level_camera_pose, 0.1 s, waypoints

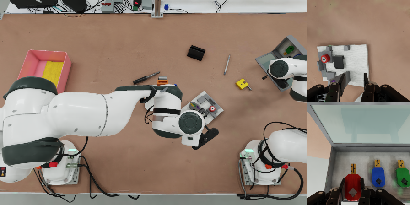R 763 824 510, 75 55 36, -45 3 89, 30. L 193 871 225, 24 94 24, -78 34 -53, 36. Camera 1036, 0 93 36, 100 0 0
R691706378575555536455503589030 L548718306524594524422534447036

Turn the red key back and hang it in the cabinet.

R694709379574556537455501589000 L549718306525594524422534447036
